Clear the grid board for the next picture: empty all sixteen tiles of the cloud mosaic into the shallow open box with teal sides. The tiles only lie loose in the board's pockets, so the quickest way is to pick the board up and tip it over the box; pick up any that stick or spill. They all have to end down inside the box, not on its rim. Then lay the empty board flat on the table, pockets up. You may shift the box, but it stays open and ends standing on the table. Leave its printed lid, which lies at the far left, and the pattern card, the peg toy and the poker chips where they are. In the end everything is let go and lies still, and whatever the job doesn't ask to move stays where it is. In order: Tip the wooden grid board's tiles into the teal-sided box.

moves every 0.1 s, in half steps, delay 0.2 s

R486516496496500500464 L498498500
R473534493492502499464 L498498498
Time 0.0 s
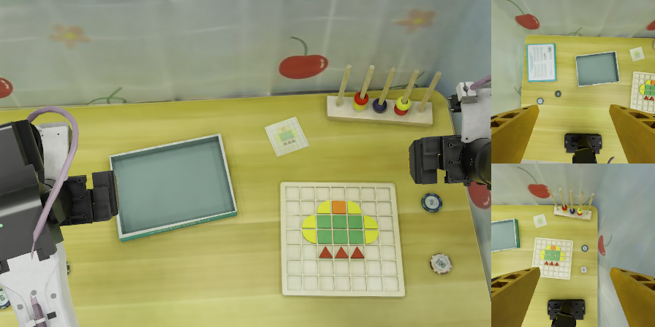C567 R572703340498587550600498507094 L437702330492588546599503510094

R455550489490502499483 L496494496
R449550484492506497500 L494490495504500500500
R460538484496508498500 L492488495
R459538485496512498500 L492484495506502501500
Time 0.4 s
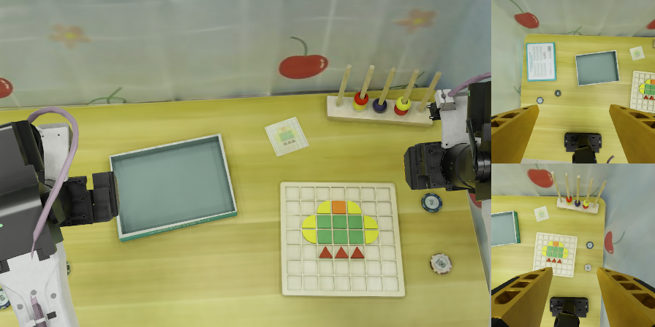C567 R565712338496590543599499510059 L437702329493589545599503511094

R457542487494512497500 L493480493508504501500
R451548485492510499500 L495476491510506501500
R451550485492512499500 L495472489510506501500
R449552486494512497500 L497468490512506501500
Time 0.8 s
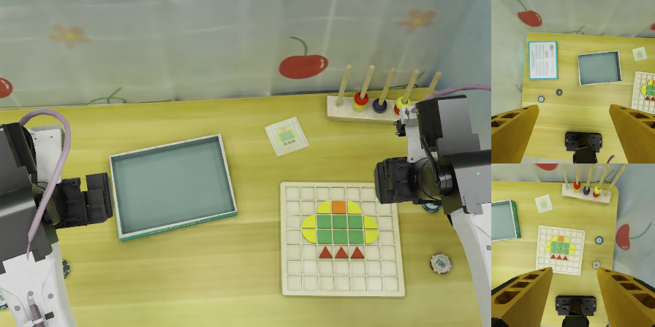C567 R556720336498593537600499509059 L434702328492589545599503513094

R449552488494512497500 L495464489514506502500
R449554488492512497500 L495458489516506504500
R449558488490512497500 L495456487518506504500
R449560488490512497500 L497456490518508504500
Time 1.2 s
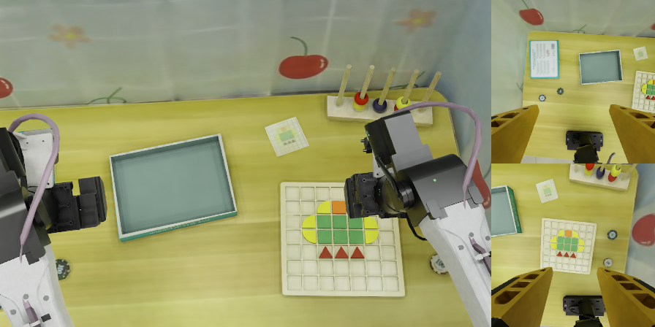C567 R546730333499595532600498508059 L432701326492589546599502513094

R449562488490512497500 L497456490518508504500
R447560490490512499500 L497456490516508504500
R447560488490512499500 L497456490516508504500
R447562488488512497500 L499458492516508504500
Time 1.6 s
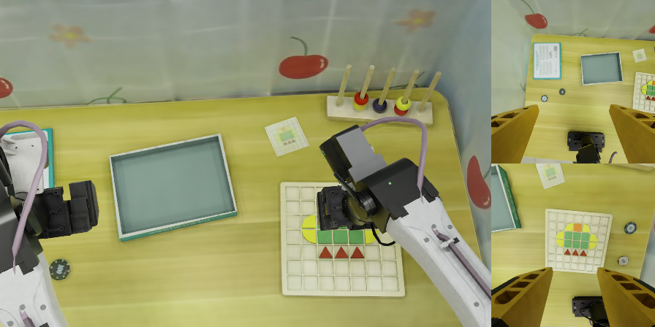C567 R537740330501597525600497507059 L430699324492587548599502513094

R447564486488510497500 L499460492516508504500
R449566488488510497500 L499460492516506504500
R453564487486510498500 L501460492516506504500
R457560487486510498500 L503462494514508504500
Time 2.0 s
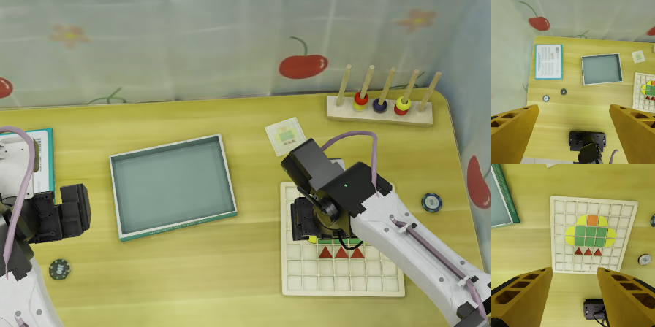C567 R528751328503598518600496504059 L428697323492586550599501513094

R461552488486508500500 L505464494513508505500
R467544488488506501500 L504466496513508505500
R475530491492504503500 L506468499511506505500
R481526492492504503500 L506468499512506503500
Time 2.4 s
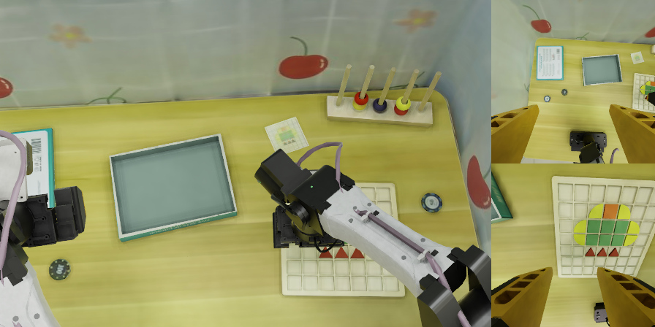C567 R522760327506599510600494501059 L428696322492585552599501513094

R485524492492504501500 L506468499512506503500
R485526492490502501500 L506472499512504503500
R487524495492502501500 L506474499512504503500
R484520496494502501500 L506474499512504503500
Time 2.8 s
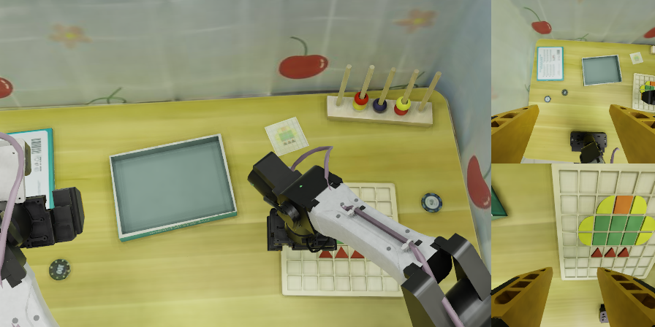C567 R521764326506600506600494500059 L427695322493585553599501512094

R486518496494502501500 L506474499510504505500
R484520496494500501500 L506476501510504505500
R484516498 L504482500508504503500
R486508500 L502490500
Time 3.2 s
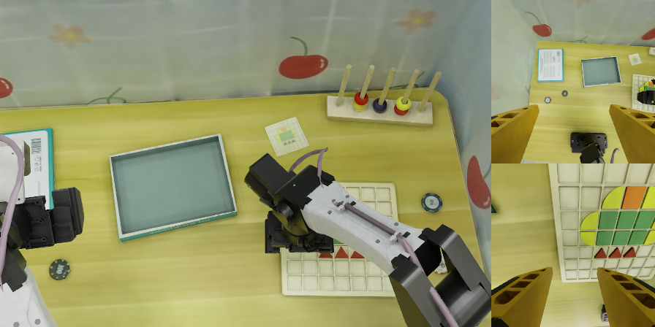C567 R520767325507600502600493499059 L428692322492583555599502512094

R488504499 L500496502
R490502499
R490502501
R490502501
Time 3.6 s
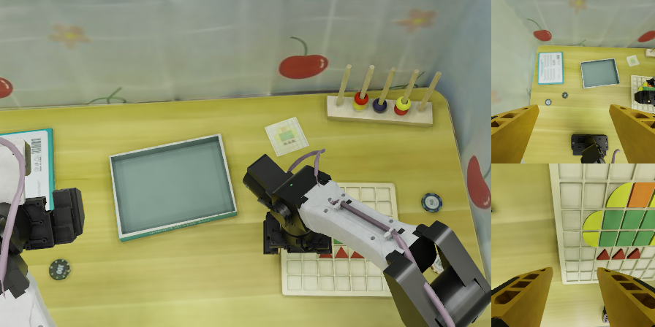C567 R520768325507600502600493499059 L428691322493582557599502510094

R492502499
R494500501
R496498502
R498498502
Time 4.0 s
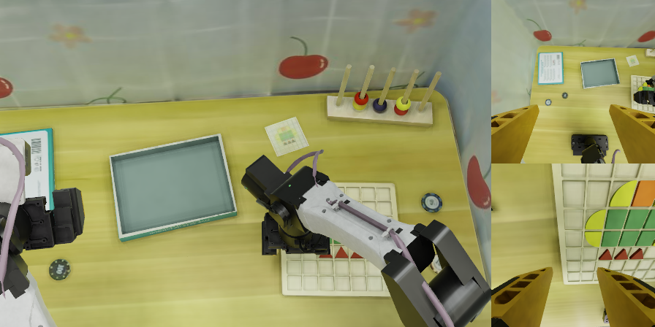C567 R519769325506600501600494500059 L428691322493582557599502510094

R498498502
R498498502
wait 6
R498514502
R496528502
R500530496
R509534487494502495500
R514534483492502495500
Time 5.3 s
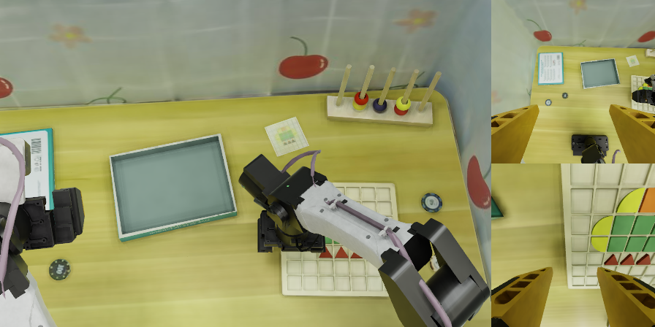C567 R516770327504600504600496499059 L428691322493582557599502510094

R516534484494500495500
R516532484494500495500
R516530484494500495500
R516530484494500495500
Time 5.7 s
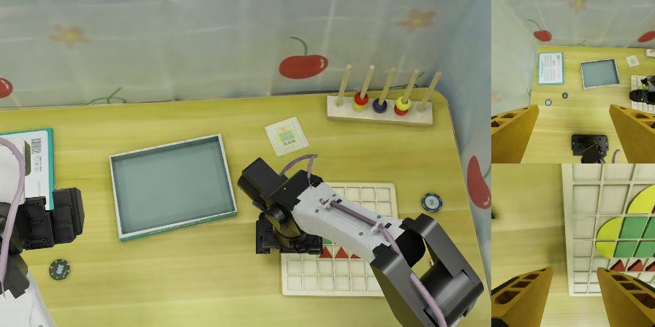C567 R516774327503600504600497499059 L428691322493582557599502510094

R516530484494500495500
R516526484492500495500
R516520484492500495500
R516516486494500495500
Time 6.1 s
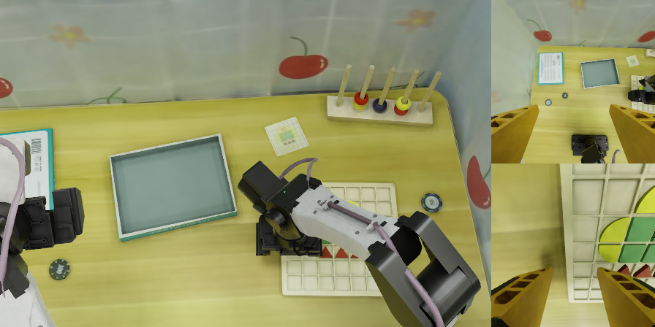C567 R516777327504600504600497499059 L428691322493582557599502510094

R514512485494500495500
R516512486494500495500
R516512486494500495500
R513510487
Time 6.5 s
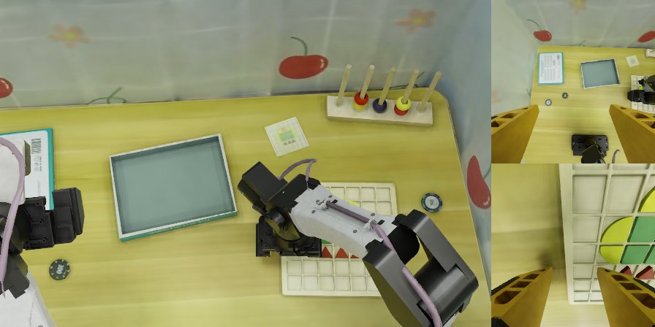C567 R516777326504600503600496499059 L428691322493582557599502510094

R509506493
R507504495
R507504495
R507504495
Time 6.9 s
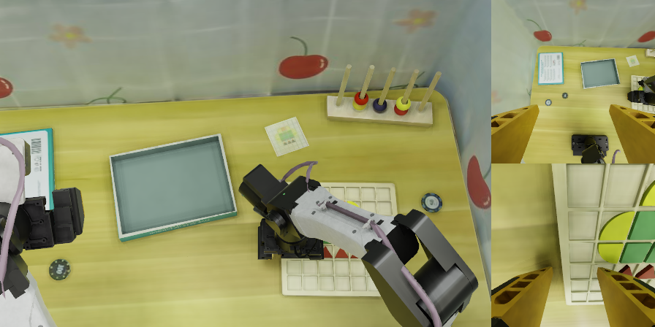C567 R517778325505600502600495499059 L428691322493582557599502510094

R507504495
R505504494
R505504494
R504504496
R504504496
R504504496
R503504494
R503504494
R504504496
R504504496500500500460
R502504496500500500460
R496504496498500502462
R496502498498500502462
R496502498498500502462
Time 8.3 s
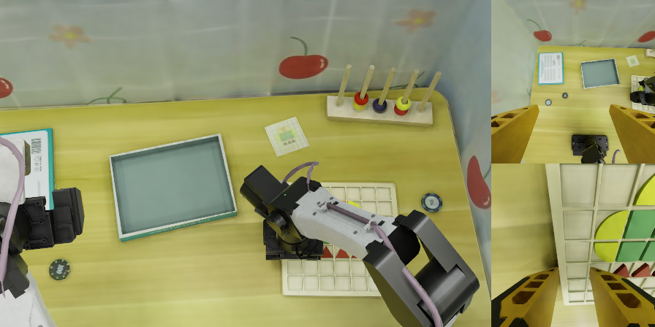C567 R518778325507600503600493499039 L428691322493582557599502510094

R496488498
R496472498
R494446501499500506490
R491420505501500510490
R476386521507502525490
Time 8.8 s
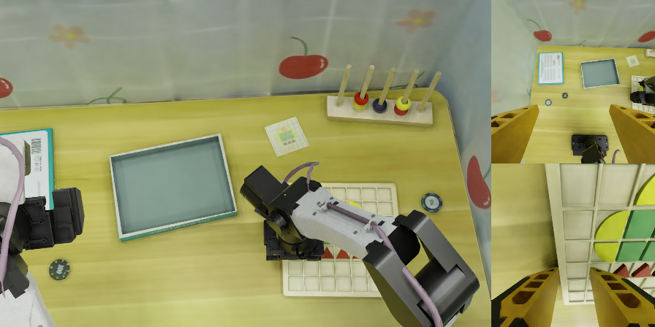C567 R520778323509600499600491499039 L428691322493582557599502510094

R461358540516504538490
R445338558523510547490
R454374551522508537490
R450376549520512536490
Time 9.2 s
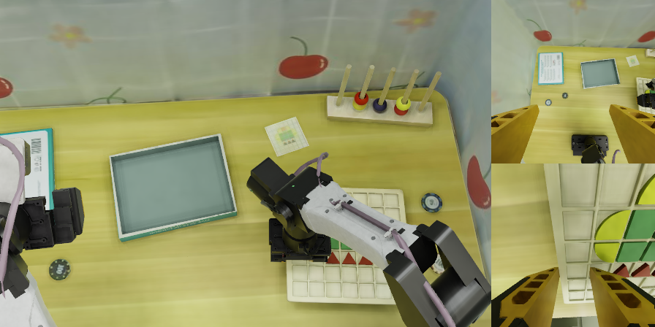C567 R518763322499600494600501496039 L428691322493582557599502510094

R444378550516522536490
R429364565520532542490
R416366573521540545490
R414378571518544542490
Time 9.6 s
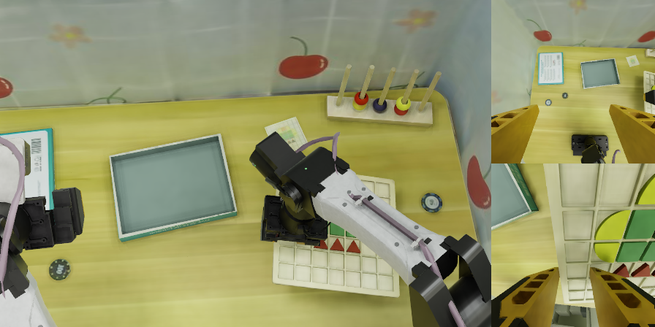C567 R510750328484599499598516489039 L428691322493582557599502510094

R416398565516544536490
R419414564514542534490
R432428551513534528490
R430426551515534526490
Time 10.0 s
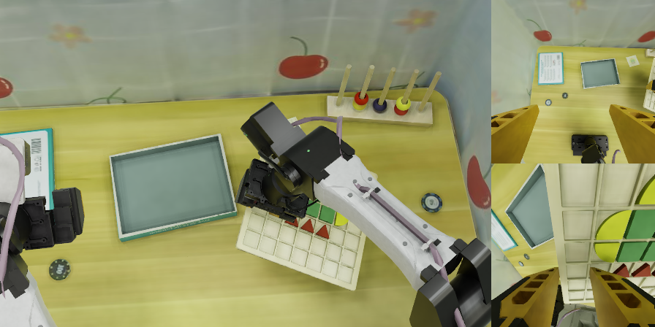C567 R499738338469595510590532471039 L428691322493582557599502510094

R424422554519536528490
R434426549519530526490
R438426550519534524490
R435422557521540524490
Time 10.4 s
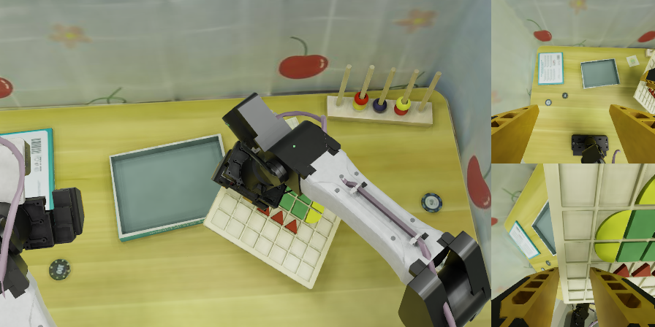C567 R489734344462591518581542459039 L428691322493582557599502510094

R442424554522534521490
R440422554524536521490
R437418560528540523490
R446422554526532521490
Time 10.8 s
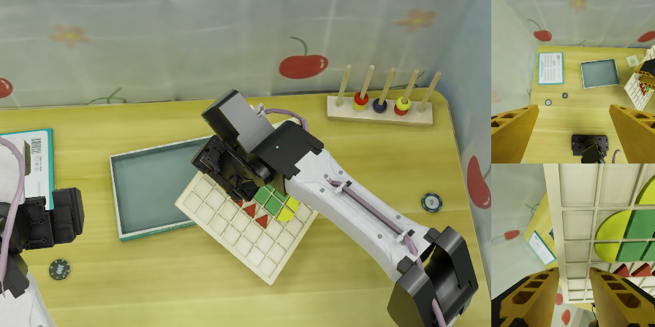C567 R482731349460587527571549449039 L428691322493582557599502510094

R446420552526534521490
R439416560528540523490
R446416554528534521490
R444416552528536521490
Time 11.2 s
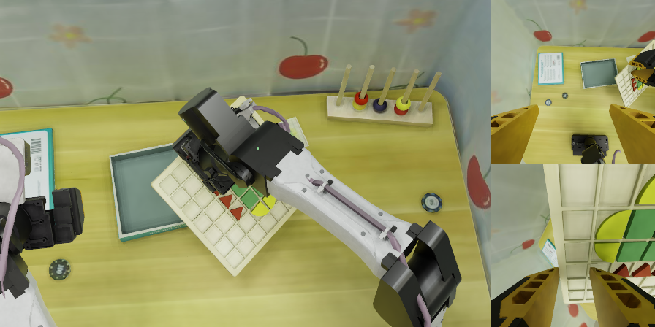C567 R473727356459582540559557443039 L428691322493582557599502510094

R441412560532540522490
R450412555532534522490
R448414553532536522490
R445408558534540522490
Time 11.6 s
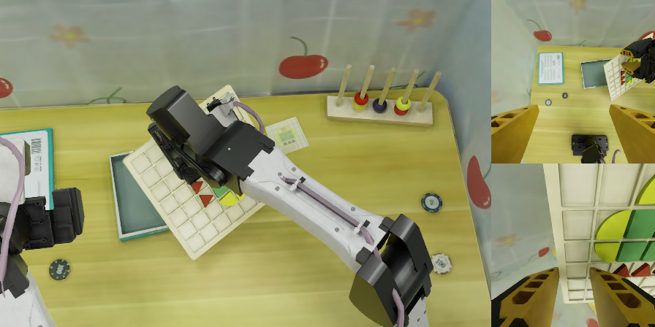C567 R464724362462576552547565440039 L428691322493582557599502510094

R454410551532534520490
R457414546534536520490
R461414546536538520490
R469414541534534518490
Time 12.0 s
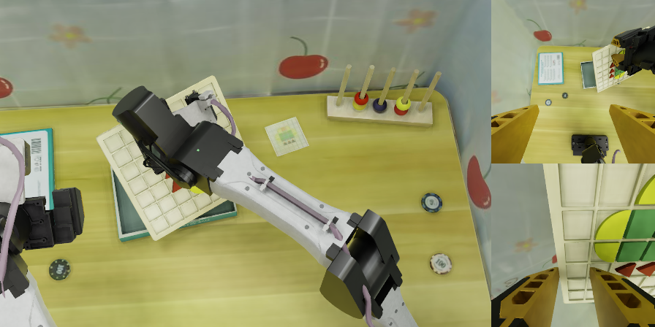C567 R455722369466569564536572441039 L428691322493582557599502510094

R474422535536532518490
R478424534536532518490
R480422534538532518490
R489424523531524515490
